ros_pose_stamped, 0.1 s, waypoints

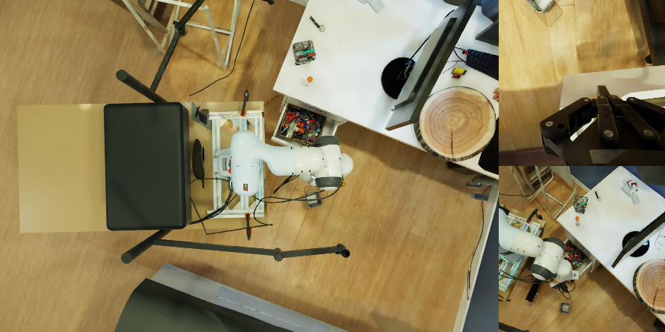R 365 26 -262, -4 9 -100, -89 44 8, 0. Camera 49 -12 1982, -2 0 -100, 100 -3 -2
pose: {position: {x: 0.3649, y: 0.0259, z: -0.2620}, orientation: {x: -0.525, y: 0.850, z: 0.047, w: 0.005}}
gripper: {position: 0.0005}

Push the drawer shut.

pose: {position: {x: 0.3934, y: 0.0873, z: -0.2752}, orientation: {x: -0.526, y: 0.848, z: 0.061, w: 0.033}}
gripper: {position: 0.0003}
